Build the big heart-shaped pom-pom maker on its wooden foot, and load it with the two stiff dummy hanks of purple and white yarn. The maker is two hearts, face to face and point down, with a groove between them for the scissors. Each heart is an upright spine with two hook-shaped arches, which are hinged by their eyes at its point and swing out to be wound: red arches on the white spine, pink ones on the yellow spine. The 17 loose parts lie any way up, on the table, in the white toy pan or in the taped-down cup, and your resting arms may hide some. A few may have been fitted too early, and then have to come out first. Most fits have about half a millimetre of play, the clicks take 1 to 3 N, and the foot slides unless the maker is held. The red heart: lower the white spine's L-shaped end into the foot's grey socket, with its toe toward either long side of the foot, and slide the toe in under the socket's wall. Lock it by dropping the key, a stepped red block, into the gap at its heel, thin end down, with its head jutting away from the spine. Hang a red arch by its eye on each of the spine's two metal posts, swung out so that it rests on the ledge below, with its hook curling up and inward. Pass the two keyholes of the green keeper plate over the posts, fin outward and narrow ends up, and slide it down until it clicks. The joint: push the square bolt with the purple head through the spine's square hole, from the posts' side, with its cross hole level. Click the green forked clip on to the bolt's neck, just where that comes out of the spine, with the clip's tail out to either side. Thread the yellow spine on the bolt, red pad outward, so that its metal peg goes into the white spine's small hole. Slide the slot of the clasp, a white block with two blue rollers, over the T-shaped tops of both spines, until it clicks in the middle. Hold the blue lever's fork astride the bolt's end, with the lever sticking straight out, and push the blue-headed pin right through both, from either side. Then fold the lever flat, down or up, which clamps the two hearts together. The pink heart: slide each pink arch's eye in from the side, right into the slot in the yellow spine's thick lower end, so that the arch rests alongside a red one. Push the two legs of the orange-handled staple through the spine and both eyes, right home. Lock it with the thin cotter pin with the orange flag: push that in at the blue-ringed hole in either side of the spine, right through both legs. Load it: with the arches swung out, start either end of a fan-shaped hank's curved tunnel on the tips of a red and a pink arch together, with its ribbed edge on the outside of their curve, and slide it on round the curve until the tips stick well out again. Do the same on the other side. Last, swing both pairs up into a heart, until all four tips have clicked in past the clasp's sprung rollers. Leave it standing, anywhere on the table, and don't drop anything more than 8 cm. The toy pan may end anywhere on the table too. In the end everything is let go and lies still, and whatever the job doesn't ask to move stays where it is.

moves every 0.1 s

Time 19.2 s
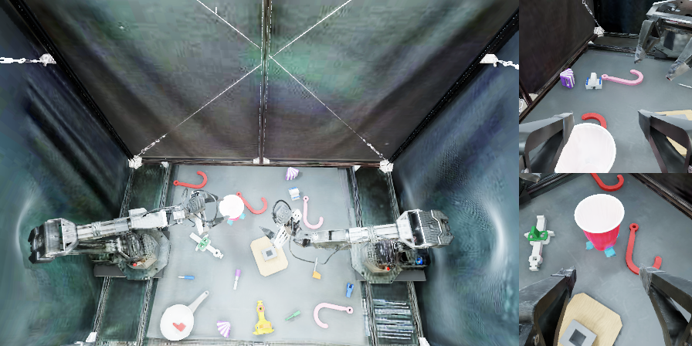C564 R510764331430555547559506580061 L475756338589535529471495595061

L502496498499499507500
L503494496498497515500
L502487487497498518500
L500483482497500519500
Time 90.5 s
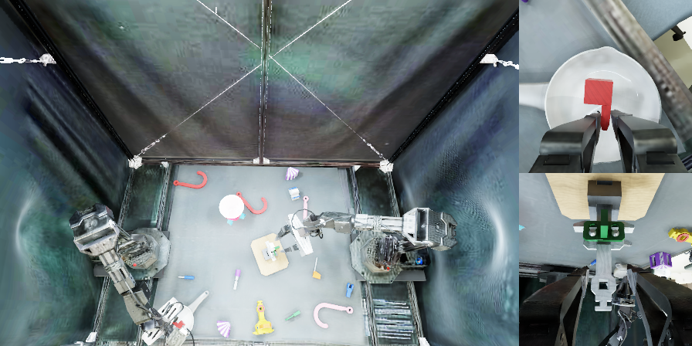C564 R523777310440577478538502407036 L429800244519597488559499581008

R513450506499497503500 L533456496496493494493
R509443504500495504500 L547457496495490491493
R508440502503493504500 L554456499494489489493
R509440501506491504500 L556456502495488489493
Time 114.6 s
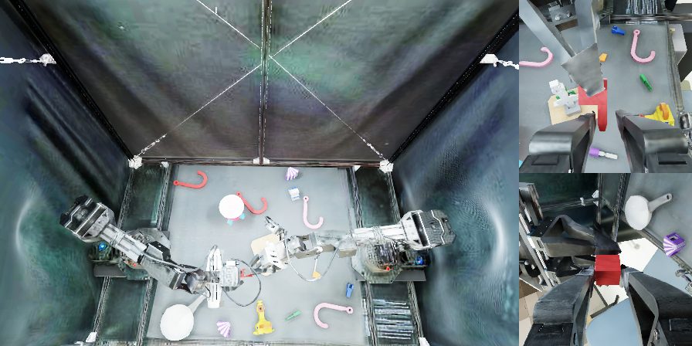C564 R494729279417549473549587507023 L492735276570571507497494600018

hold
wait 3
L490490500
L479480498
L473476501500500501500
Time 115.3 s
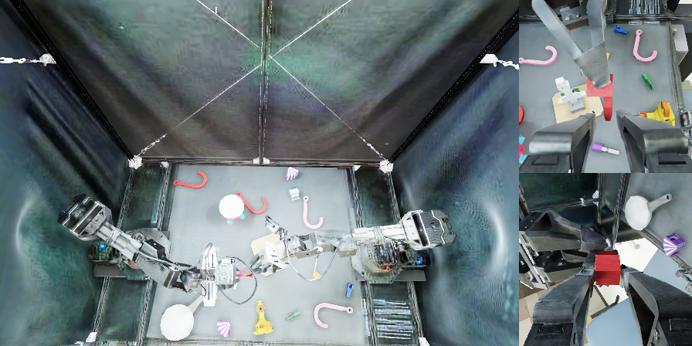C564 R494729279417549473549587507023 L489732277570571508496493600018

L472478501501501502500
R499505499504497498490 L476492514501500505500
R498510499509494496490 L478504525501499509500
R496512499511492496490 L482510530501498510500
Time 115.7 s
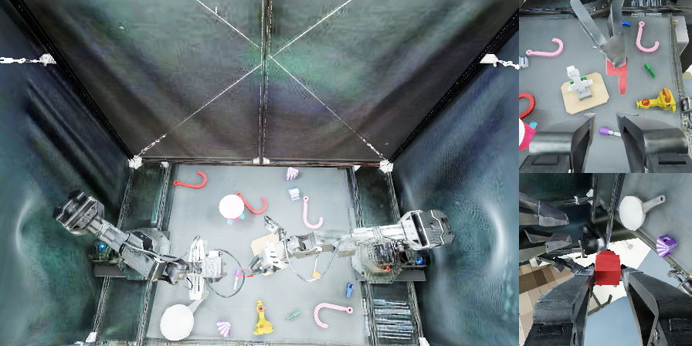C564 R495731279420553473551585513023 L480727282566575508496493600018

R495514499512491495490 L481516533501498511500
R495514500512491495490 L477519531500499512500
R495514500511491495490 L477518528500499512500
R495513501511491495490 L474518526499500512500
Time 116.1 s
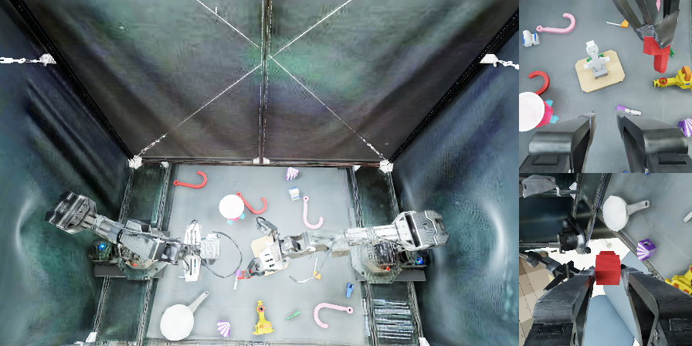C564 R494735279425560472553580528023 L473730293557581509495492600018

R496514501512490495490 L471519525498501513500
R496513501511491496490 L471518523497501512500
R497513502511491496490 L469518519496502512500
R497513502511490495490 L466518516494504512500
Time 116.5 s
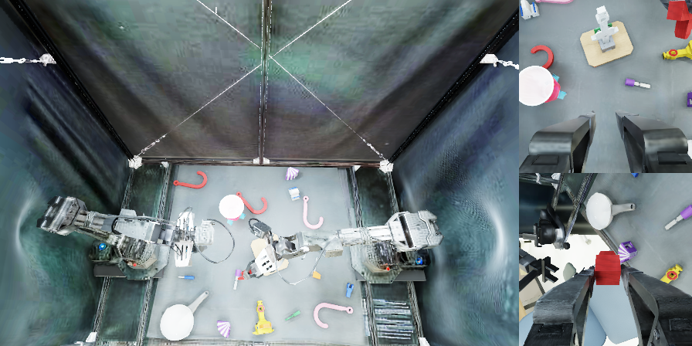C564 R494741279432569473553571546023 L461734302546589505499495600018

R497513502510490495490 L467517513494504511500
R498515503512489494490 L479513508496502508500
R498516505514487494490 L491511501497501505500
R499518506514486493490 L498509497498501504500
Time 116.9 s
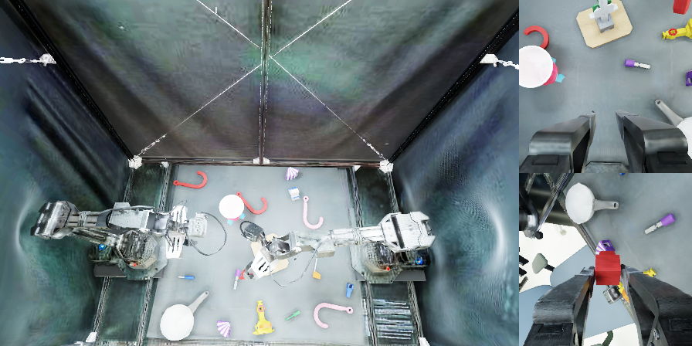C564 R494746281442577475550559564023 L454736305540591500501499600018

R500518507514485492490 L500508498499500503500
R501517508513485491490 L500508498500501503500
R501517509513485491490 L500507498
R502516510513485491490 L500507498
